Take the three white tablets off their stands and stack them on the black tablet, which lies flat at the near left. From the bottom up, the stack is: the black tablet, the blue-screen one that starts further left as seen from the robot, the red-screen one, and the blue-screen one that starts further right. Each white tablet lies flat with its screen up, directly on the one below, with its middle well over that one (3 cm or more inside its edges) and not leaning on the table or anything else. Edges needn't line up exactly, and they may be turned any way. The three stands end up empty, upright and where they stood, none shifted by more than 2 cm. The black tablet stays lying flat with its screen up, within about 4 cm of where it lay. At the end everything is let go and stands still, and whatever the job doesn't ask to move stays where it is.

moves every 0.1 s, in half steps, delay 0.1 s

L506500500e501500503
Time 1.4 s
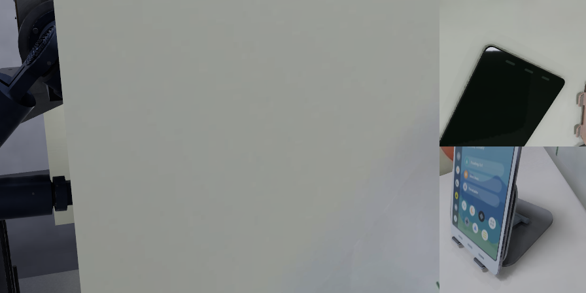C522 R521653523590534528518529406092e382622491 L469655734527596509591472532092e432630683

R501496498 L518500502500504500500e502498507
R501496496 L537500502501508498500e509496511
L556498501499508497500e511494518
L574498499497510497500e515490524
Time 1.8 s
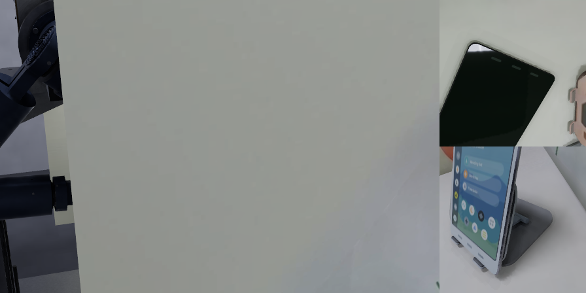C522 R521653523590534528518529406092e382622491 L476655734528596508591471529092e433629684

L586500494497512495500e519486527
L594502488493514496500e519484531
L599504480489514496500e524478537
L600504471487512496500e524476537
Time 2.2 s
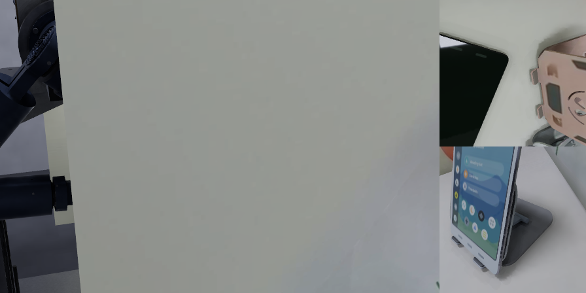C522 R521653523590534528518529406092e382622491 L496655732532595501592468522092e438625691

L596508464482508496500e522474541
L590512456475506498500e524470543
L581510451473504500500e526466544
L572510446468500502500e524464543
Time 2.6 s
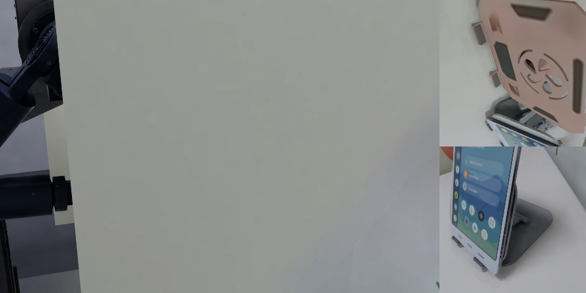C522 R521653523590534528518530406092e382622491 L517657723535592484593469522092e443619699

L562508444465496505500e523460545
L551502445464492507500e519460544
L543498447461490509500e516460541
L535494450461486510500e515458538
